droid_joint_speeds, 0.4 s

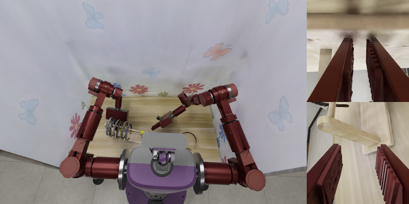R joints 24 110 90 79 -109 -72 88, 318 43 119, -40 76 -50, 65 -15 -75, 27. L joints 165 -103 -67 -70 -18 -79 -158, 327 334 30, -72 10 -69, -15 -99 1, 9. Camera -93 37 1231, 49 1 -87, 5 -100 1

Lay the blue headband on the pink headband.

[-0.35, 0.01, 0.01, -0.24, 0.48, -0.16, -0.81, 0.71, 0.00, 0.00, 0.00, 0.00, 0.00, 0.00, 0.00, 0.91]
